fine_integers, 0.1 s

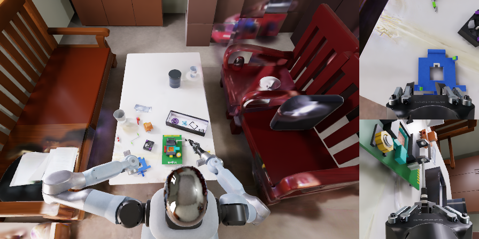R 544 -88 63, 80 49 -34, 39 0 92, 13. L 336 311 73, 23 10 -97, 39 -92 -1, 44. Camera -90 32 1383, 53 -3 -85, -3 -100 2
54444,-8810,6315,12984,18432,14532,1256,33626,31076,7254,-30027,-6003,-3814,4357

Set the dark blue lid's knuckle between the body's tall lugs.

54439,-8803,6320,12988,18431,14528,0,33785,31153,7244,-30019,-6029,-3850,4368
